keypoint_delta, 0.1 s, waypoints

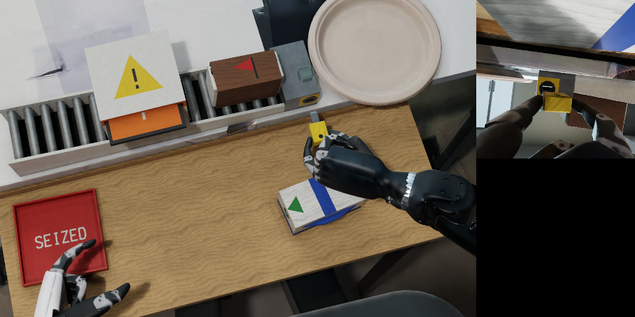R 127 1085 399, -32 41 86, -91 10 -39, 25, tips -13 85 178, -16 131 188, -23 86 125, -40 84 125, -57 84 117. L -183 1052 191, 79 3 61, -59 29 75, 81, tips 21 76 170, 20 173 173, 26 105 118, 46 107 114, 62 108 107. Camera 1121, 0 95 32, 100 0 0

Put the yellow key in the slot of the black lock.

R502505512475502490521497509t500500500 L500500501499500504504498495t500501500i500500500
